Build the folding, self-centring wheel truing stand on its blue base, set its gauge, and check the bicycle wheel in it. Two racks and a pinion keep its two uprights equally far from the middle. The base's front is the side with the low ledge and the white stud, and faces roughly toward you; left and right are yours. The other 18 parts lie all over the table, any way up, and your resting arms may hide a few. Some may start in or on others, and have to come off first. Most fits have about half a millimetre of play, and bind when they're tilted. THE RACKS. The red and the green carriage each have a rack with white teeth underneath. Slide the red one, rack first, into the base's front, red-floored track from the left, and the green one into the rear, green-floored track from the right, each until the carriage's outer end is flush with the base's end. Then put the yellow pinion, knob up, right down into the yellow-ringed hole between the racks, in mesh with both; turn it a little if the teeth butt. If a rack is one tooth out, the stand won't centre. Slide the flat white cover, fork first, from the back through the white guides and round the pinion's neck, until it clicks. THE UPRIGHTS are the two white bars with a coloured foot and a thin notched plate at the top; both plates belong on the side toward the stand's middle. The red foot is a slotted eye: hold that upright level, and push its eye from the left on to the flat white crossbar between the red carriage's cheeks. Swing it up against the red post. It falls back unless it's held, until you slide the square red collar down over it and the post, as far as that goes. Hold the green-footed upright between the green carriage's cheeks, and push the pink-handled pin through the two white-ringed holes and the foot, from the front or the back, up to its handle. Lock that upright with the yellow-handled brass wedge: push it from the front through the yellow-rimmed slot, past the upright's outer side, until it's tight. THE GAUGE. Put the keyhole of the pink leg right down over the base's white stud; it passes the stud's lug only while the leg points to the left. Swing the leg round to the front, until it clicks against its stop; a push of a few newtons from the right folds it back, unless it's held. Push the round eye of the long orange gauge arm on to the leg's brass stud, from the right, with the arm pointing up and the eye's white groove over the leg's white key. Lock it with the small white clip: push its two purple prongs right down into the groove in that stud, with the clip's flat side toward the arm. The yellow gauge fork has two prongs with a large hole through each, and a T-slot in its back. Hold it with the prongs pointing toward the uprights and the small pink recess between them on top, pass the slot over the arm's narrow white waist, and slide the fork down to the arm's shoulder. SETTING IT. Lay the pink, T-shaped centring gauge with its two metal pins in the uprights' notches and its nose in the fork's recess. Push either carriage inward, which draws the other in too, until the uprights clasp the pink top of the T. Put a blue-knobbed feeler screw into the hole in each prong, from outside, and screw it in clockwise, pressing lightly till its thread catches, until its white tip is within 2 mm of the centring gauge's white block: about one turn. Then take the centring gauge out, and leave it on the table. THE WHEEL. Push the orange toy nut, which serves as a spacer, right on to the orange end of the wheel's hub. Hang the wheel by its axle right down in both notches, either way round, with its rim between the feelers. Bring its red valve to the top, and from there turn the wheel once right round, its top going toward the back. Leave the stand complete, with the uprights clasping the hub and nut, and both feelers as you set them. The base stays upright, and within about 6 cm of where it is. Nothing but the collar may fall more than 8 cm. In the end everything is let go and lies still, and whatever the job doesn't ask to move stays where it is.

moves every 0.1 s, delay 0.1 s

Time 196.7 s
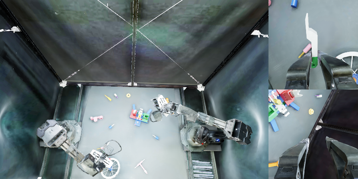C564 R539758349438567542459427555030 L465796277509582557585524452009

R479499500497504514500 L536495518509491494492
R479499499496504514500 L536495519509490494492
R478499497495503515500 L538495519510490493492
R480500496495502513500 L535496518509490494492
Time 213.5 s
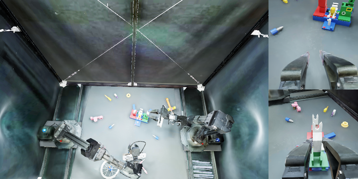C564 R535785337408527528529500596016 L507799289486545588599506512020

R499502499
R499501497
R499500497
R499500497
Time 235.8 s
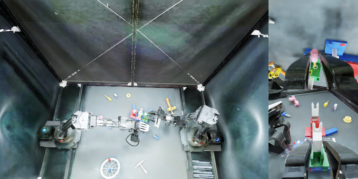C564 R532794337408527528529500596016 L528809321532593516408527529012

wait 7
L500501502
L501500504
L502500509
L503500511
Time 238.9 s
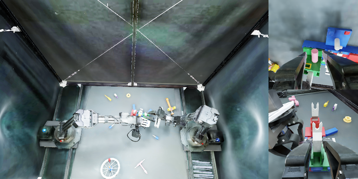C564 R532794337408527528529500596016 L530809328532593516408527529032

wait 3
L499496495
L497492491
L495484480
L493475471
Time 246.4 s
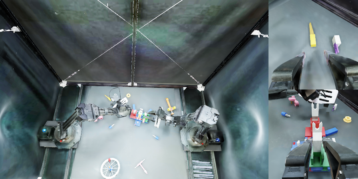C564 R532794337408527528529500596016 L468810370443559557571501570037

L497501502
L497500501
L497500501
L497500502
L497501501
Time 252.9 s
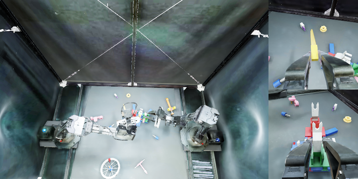C564 R532794337408527528529500596016 L498779336483554583598501520012

L530504468501511499490
L530507468501511499490
L531510469501511498490
L528510473501510498490
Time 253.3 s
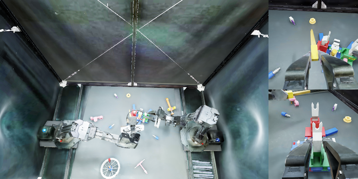C564 R532794337408527528529500596016 L507783326492553584600502508012

L528512474501511498490
L529515474500511499490
L528514474500511499490
L528517476500511498490
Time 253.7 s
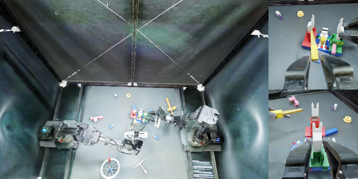C564 R532794337408527528529500596016 L516789318501553585600502497012

L528519477501512498490
L527520479501512498490
L520511485501508498490
L517509491500508498490
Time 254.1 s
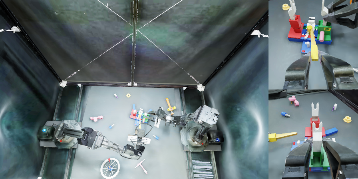C564 R532794337408527528529500596016 L523798313511552585599502486012

L517508495500509498490
L516509498500509498490
L512509499501508499490
L510507500501507499490
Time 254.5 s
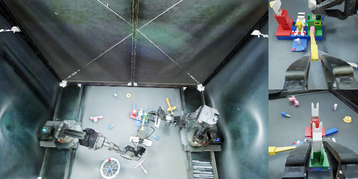C564 R532794337408527528529500596016 L527802311519552583597501477012

L508505500501505499490
L506501503500503499490
L504499507
L504497509
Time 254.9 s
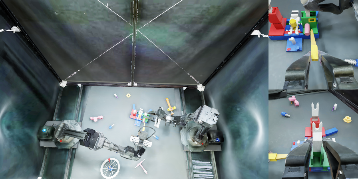C564 R532794337408527528529500596016 L529804312523552582596501472012

L504496511
L504496508
L503495504
L502496501
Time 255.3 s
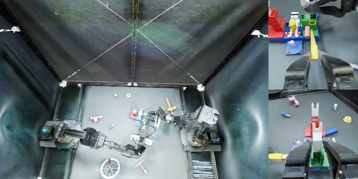C564 R532794337408527528529500596016 L530804314523552582596501473012

L502496501
L502496502
L502496501
L501496501
L501496501
L501496501
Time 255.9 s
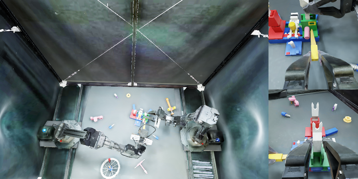C564 R532794337408527528529500596016 L530804314523552583596501472012

L501496501
L501497500
L501497500
L501497499
L501498500
L501497499
L501497499
L501497500
L501497500
L501498499
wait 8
L500500502
L501501506501500500490
L502501508
L503500510
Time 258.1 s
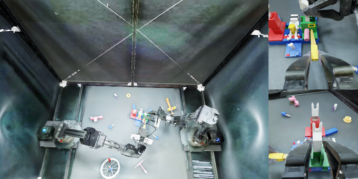C564 R532794337408527528529500596016 L531803316523551583596501472012

L502502507
L501501505
L501502504
L502502504
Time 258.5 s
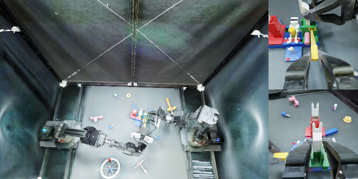C564 R532794337408527528529500596016 L531803318523551583596501472012

L502502505
L501502505
L500502503
L500502502
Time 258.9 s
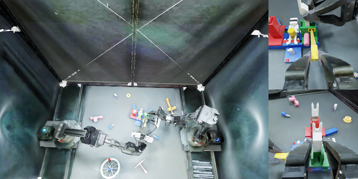C564 R532794337408527528529500596016 L532803318524551583596500472012

L500502503
L500502503
L499503503
L500502503
L500501503
L500502503
L500502503
L500502503
L499502502
L500501502
L499502502
L499502503
L499502502
L499501502
L498501500
L497501497501500499490
L497501494
L496501491
L497500491
L497501492
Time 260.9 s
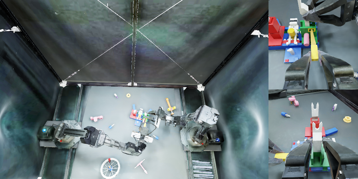C564 R532794337408527528529500596016 L531803318524550583596500472012

L497501491
L498501491
L498501491
L498500491
L498501492
L499501492
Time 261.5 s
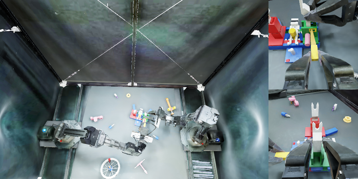C564 R532794337408527528529500596016 L531803318524549584596500473012

L500501492
L500500492
L500500495
L500500498
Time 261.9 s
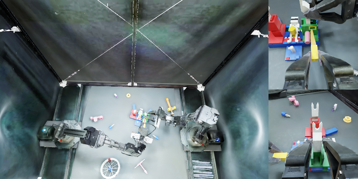C564 R532794337408527528529500596016 L531803317524550583596500472012

hold
hold
L501498500
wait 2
L501499502
L502500504
L502500506
L503500507
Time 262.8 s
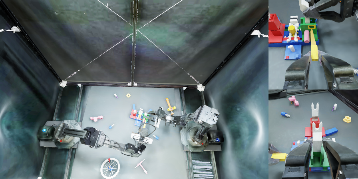C564 R532794337408527528529500596016 L531804316525550583596500472012

L503499508
L502499510
L502499508
L502499507
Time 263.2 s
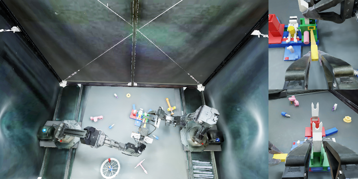C564 R532794337408527528529500596016 L531804317525550583596500472012

L502499506
L502499504
L501499504
L501500505
L502499504
